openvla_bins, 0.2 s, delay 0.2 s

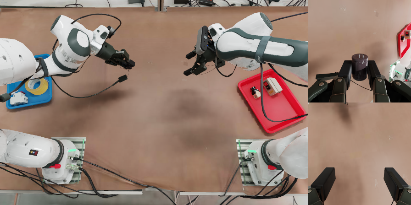R 153 -176 874, -58 24 78, 17 -90 40, 81. L -125 -189 921, 64 26 73, 77 -15 -62, 29. Camera 1033, -2 -31 -95

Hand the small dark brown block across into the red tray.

110 124 124 135 120 122 250 153 130 123 128 134 125 0
